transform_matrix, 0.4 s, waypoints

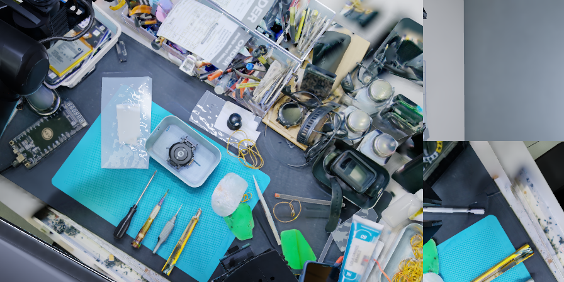R 174 -175 59, -1 1 -100, 56 83 0, 19. L 558 228 230, 94 -15 -30, -15 -99 2, 107. Camera 214 -90 1010, 14 8 -99, 49 -87 0
right matrix: -0.830 0.558 -0.006 0.174 0.558 0.830 0.006 -0.175 0.008 0.001 -1.000 0.059; gripper: 0.019
left matrix: 0.302 -0.154 0.941 0.558 -0.027 -0.988 -0.153 0.228 0.953 0.021 -0.303 0.230; gripper: 0.107

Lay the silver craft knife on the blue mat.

right matrix: -0.809 0.587 -0.006 0.176 0.587 0.809 -0.003 -0.185 0.003 -0.006 -1.000 0.056; gripper: 0.018
